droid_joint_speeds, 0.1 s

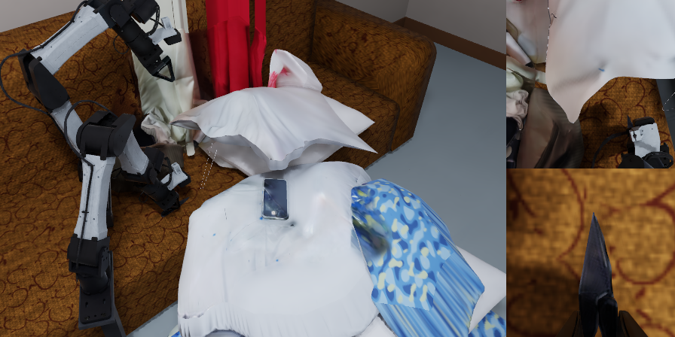R joints 64 128 55 7 16 32, 223 167 44, 42 22 -88, 47 -88 0, 19. L joints 28 77 99 -83 7 11, 256 293 465, 48 13 -87, 27 -96 1, 98. Camera 219 -908 1144, 18 72 -67, 97 -24 0

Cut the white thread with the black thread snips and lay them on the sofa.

[-0.01, 0.11, 0.01, 0.12, -0.03, -0.05, 0.83, 0.00, 0.00, 0.00, 0.00, 0.00, 0.00, 0.00]
